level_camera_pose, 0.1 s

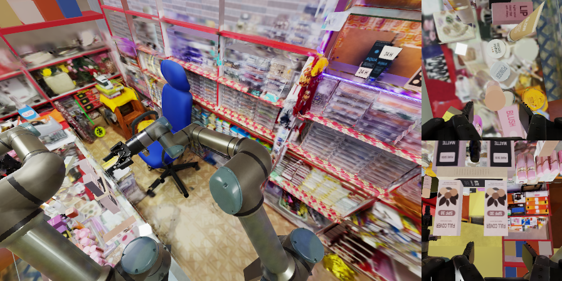R -446 611 425, -77 28 -57, 60 -1 -80, 66. L -959 777 457, 0 100 0, -80 0 -60, 62. Camera 925, 1 73 69, 100 -1 0
R388653356423528443560499420066 L260694364500600500420500440062

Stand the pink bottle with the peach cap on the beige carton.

R397644362423528443560500420068
